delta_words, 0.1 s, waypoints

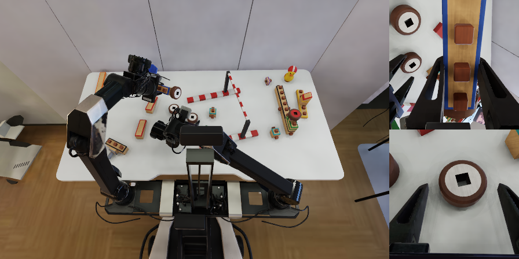R -35 831 496, 33 51 80, 93 -1 -38, 72. L -153 681 557, 35 76 55, 27 -64 72, 31. Camera 859, -2 88 47, 100 2 0

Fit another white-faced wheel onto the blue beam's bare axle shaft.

R right 4 down 4 away 8 tipaway 0 open 1 L right 0 cw 1 close 31
